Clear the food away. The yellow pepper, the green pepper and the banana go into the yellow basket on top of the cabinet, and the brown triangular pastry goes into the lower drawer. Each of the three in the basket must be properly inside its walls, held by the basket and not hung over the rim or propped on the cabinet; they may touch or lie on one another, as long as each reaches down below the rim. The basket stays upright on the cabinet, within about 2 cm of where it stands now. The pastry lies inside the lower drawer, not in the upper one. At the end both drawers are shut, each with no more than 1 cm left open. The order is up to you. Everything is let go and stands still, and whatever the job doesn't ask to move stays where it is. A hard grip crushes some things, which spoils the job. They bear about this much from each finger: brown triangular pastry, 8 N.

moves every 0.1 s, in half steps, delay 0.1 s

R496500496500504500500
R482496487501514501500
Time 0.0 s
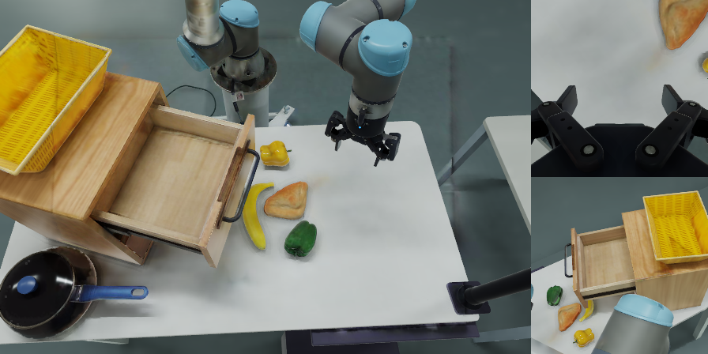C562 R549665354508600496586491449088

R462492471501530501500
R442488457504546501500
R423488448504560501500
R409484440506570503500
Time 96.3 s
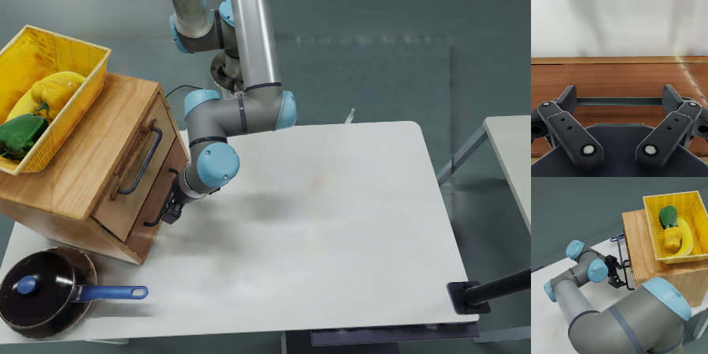C562 R436701345448584515528500596088

R507494498
R508494497
R507494495
R505496497
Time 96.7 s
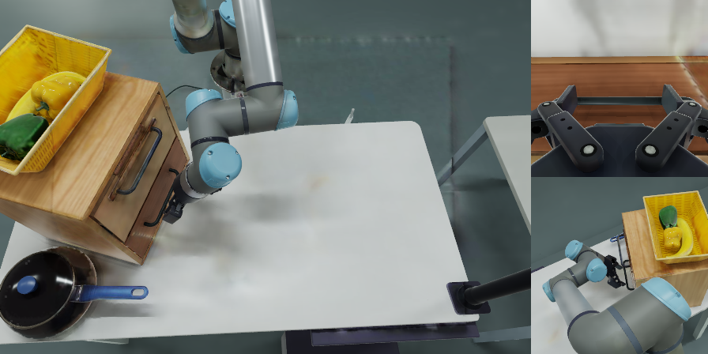C562 R437701345448584515528500596088

R510488495
R517482496
R514484496
R507492498
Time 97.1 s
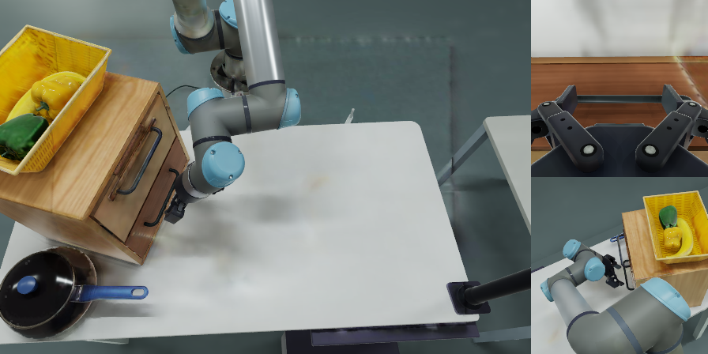C562 R439699345448584515528500596088

hold
hold
R529476486
R591424464
R647374452
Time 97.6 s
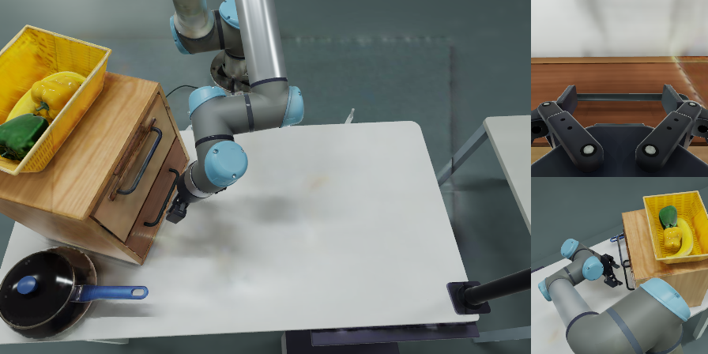C562 R442696343448584515528500596088

R641378465
R576432487
R521482497
hold
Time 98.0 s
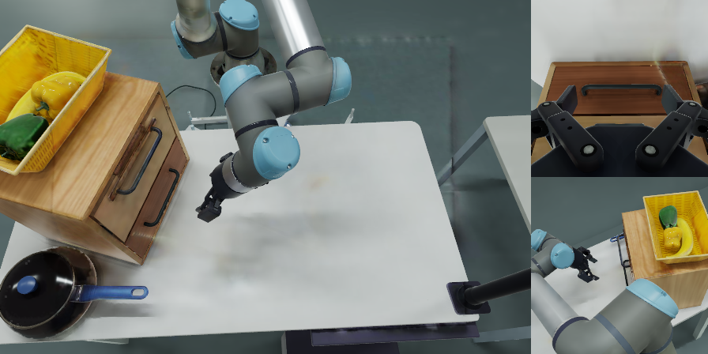C562 R462679338448584515528500596088

hold
hold
hold
hold
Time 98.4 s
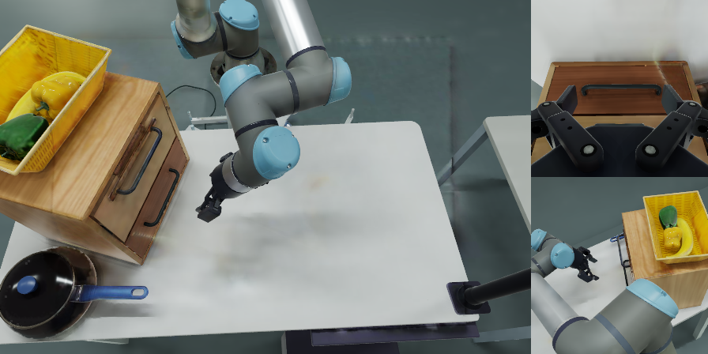C562 R462679338448584515528500596088

hold
hold
hold
hold
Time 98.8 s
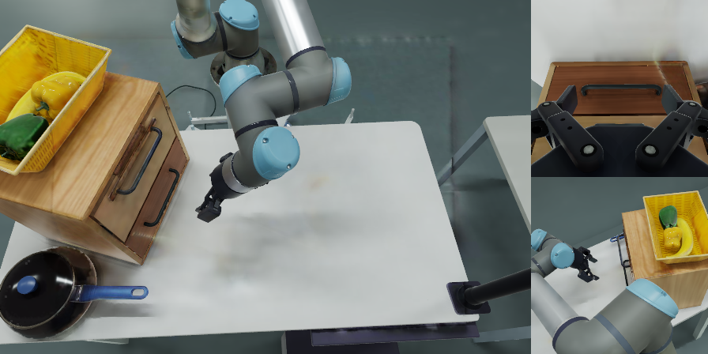C562 R462679338448584515528500596088

hold
hold
hold
hold
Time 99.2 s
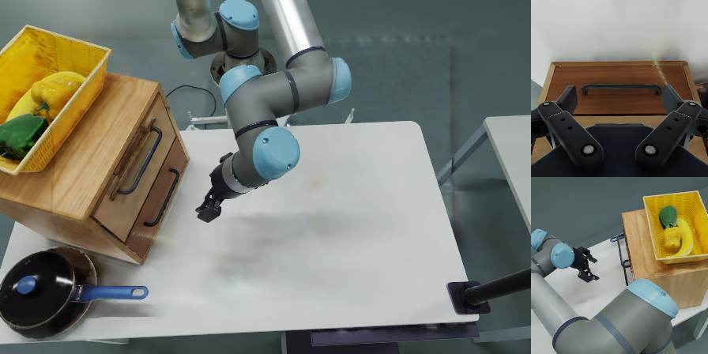C562 R462679338448584515528500596088

done
